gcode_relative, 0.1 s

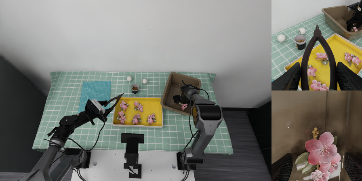R 353 -337 28, 9 -20 -98, -29 -94 16, 71. L 235 136 228, 63 -67 -41, -71 -70 6, 49. Camera -91 -25 926, 52 2 -86, 2 -100 -1

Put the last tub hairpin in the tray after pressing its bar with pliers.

T1 G91 G1 X-0.1 Y0.4 Z-0.1 A0.0 B0.0 C0.0 S72.0
T2 G91 G1 X0.0 Y0.0 Z0.0 A0.0 B0.0 C0.0 S30.3
